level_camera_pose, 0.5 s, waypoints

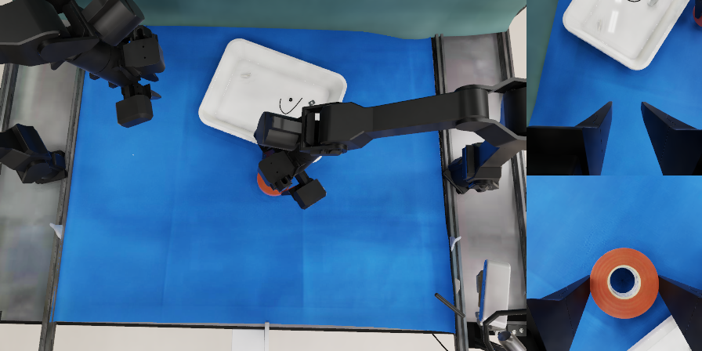R 49 750 145, -35 91 -23, -54 1 84, 72. L -197 647 304, 37 93 8, 19 1 -98, 34. Camera 791, 3 98 19, 100 -3 0
R512688286465591477446501584072 L451662326537593508519501402034

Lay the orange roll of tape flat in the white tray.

R512677291463590476446500584066 L451662326537593508519501402033
